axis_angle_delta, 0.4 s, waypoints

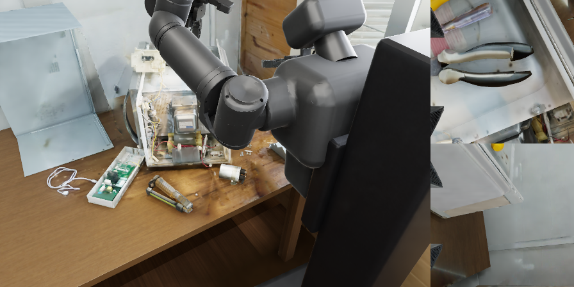R 524 -166 298, 90 23 -36, 18 -97 -18, 60. L 602 125 379, 11 13 -99, -72 69 1, 74. Camera -489 473 870, 72 -29 -63, -38 -93 0

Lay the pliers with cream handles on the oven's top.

right position: 0.0 -0.1 0.0; rotation: -0.45 -0.60 0.66 0.8; gripper: 6.0
left position: -1.0 -0.3 5.0; rotation: -0.61 -0.65 -0.46 0.5; gripper: 10.0
